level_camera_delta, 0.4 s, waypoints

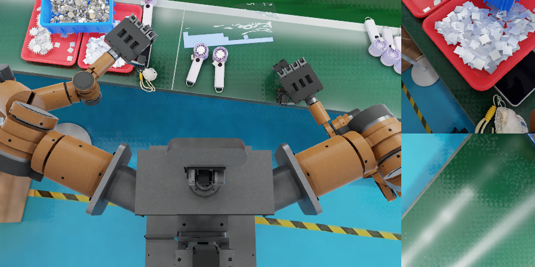R 369 1341 552, -1 98 22, -12 22 -97, 80, tips -96 -73 149, -125 -151 153, -101 -171 151, -37 -90 43, -19 -109 35. L -221 1243 649, -8 99 7, 8 -7 99, 63, tips -95 71 152, -112 136 153, -88 155 151, -37 90 42, -19 109 35. Camera 1358, 1 97 23, 100 -1 0

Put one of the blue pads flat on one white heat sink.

R500500495500500500499t500500500i500500500m500500500r500500500l500500500 L500500500500500500499t501501499i500500500m500500500r500500500l500500500
